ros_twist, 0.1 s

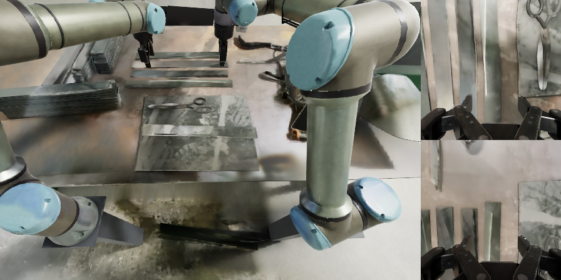R 645 -82 150, 0 0 -100, -100 3 0, 75. L 644 237 147, -1 1 -100, -100 4 1, 75. Camera -117 -1 747, 50 -3 -87, -3 -100 1

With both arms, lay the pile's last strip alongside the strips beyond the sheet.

right_twist: {linear: {x: 0.000, y: 0.000, z: -0.005}, angular: {x: 0.00, y: 0.00, z: 0.00}}
right_gripper: {position: 0.075}
left_twist: {linear: {x: 0.000, y: 0.000, z: 0.000}, angular: {x: 0.00, y: 0.00, z: 0.00}}
left_gripper: {position: 0.075}
